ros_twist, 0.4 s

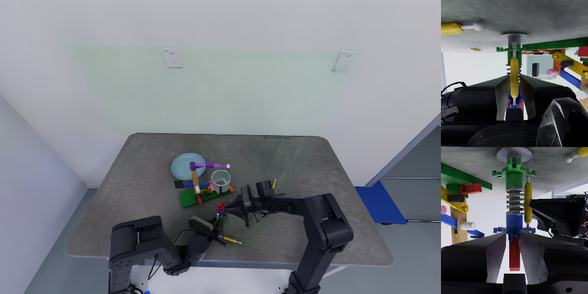R 281 -61 106, -6 96 -27, -100 -6 0, 14. L 251 -18 67, 85 -45 -27, 47 88 1, 10. Camera -75 -39 849, 70 1 -71, 2 -100 0

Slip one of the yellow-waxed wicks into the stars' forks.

right_twist: {linear: {x: 0.003, y: -0.001, z: -0.003}, angular: {x: -0.01, y: 0.00, z: -0.01}}
right_gripper: {position: 0.000}
left_twist: {linear: {x: 0.000, y: 0.002, z: 0.000}, angular: {x: 0.00, y: 0.00, z: 0.01}}
left_gripper: {position: 0.006}
